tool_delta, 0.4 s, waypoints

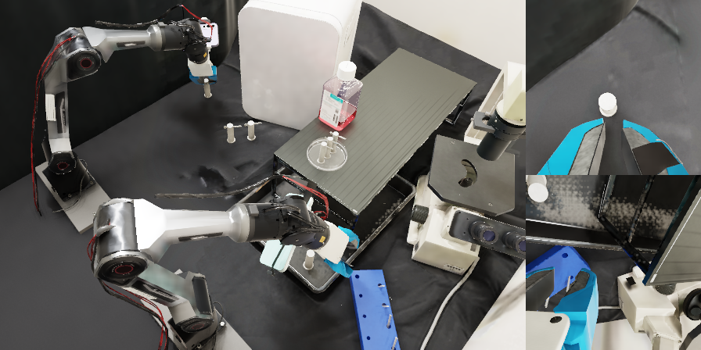R 188 792 398, 49 84 25, 40 -47 79, 28. L -178 817 1020, 0 84 54, 100 -2 4, 13. Camera 904, 0 79 62, 100 0 0

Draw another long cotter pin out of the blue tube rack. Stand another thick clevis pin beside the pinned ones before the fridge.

R450487515504496480501 L502498502501500500501
